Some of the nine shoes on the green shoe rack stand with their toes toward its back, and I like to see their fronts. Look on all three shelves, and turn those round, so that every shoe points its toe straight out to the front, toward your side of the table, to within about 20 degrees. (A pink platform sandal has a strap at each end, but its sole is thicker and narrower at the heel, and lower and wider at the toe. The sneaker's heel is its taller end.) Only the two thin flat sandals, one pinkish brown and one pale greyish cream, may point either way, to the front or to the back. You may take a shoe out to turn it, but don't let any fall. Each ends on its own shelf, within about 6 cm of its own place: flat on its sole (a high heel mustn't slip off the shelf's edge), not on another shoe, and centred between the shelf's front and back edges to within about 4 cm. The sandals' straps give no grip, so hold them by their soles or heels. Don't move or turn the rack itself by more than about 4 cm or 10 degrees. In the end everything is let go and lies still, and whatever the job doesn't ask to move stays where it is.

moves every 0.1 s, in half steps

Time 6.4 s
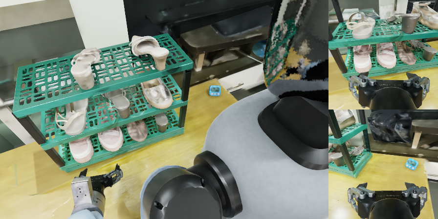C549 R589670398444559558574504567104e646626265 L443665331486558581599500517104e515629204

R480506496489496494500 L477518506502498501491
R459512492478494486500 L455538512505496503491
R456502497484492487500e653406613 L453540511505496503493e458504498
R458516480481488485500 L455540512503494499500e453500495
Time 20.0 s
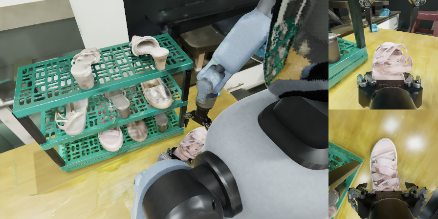C549 R533689378492599490578500437104e584536395 L525709369553550568578501438080e491652229

R481510481505500496500e504534518 L507504499498500499525
R478510473501500498500 L507504499498500499522
R483508482503500499500 L505504498498500499507
R486506488504500497500 L506504497
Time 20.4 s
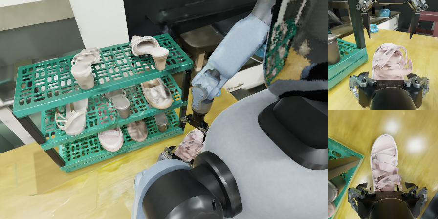C549 R530691374494600493578500437104e582540397 L525709369553550568578501438103e491652229

R490504490e500522509 L504506497
R490504493e507524513 L504504497
R491504491503502499500 L501504498
R490504493
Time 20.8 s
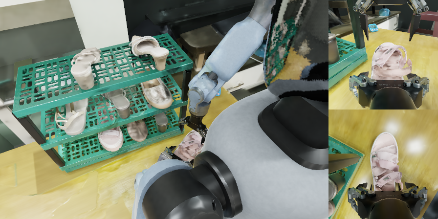C549 R528692373495600494578500437104e581543398 L525709369554550568578500438103e491652229

R490504490
R495504493
R496502498
Le489498499
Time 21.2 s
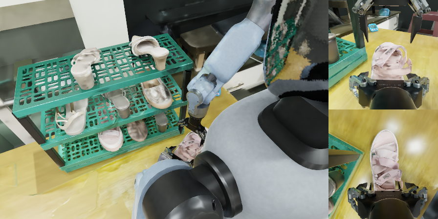C549 R527692371495600494578500437104e580544398 L526710369553550568578500438103e491652229

Le489498499
hold
hold
hold
R492512494505498496500 L481494476
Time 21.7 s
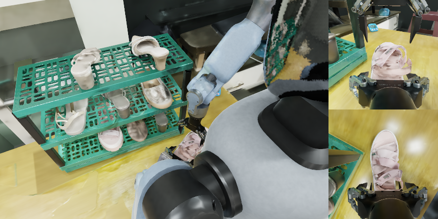C549 R527693372496600496578501437104e579545398 L525709368554550568578500438103e489651228

R487526486509498491500 L462490452
R482530479509496491500 L454490442
R490534488505496496500 L456490443
R495536497 L456488443
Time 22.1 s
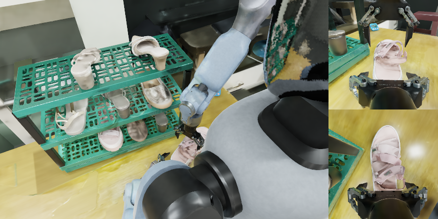C549 R524698369500600500579500439104e570549398 L518708359554550568578500438103e486646221

R501540503 L452490441501500498500
R500526500e500530509 L471492462
R502526501e503530511 L470498459
R500530500 L464492449503502499500
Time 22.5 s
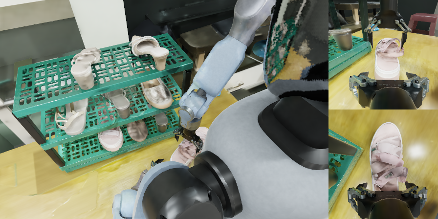C549 R524705369500600500579500439104e569556399 L509705349554548568578500438103e483638214

R503536499 L451494438
R502524501 L468500458
R502518501 L470498459501502498500
R499518502 L463492451
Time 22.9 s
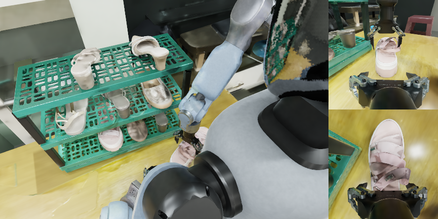C549 R524710369500600500579500439104e568561400 L502704340556547569577501437103e480631208

R503522499e503526506 L449500439
R500514500e508522506 L468500458498500499500
R501510498 L468500458501500498500
R500512500 L461494450
